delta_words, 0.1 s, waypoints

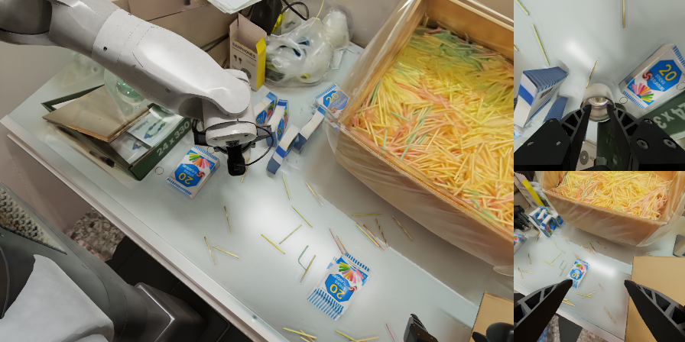R 246 537 -1, 11 83 54, 97 4 -25, 82. L -48 707 371, -4 97 25, -99 0 -13, 26. Camera 776, 0 92 40, 100 0 0

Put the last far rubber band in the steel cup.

L left 7 up 18 near 6 cw 1 close 1
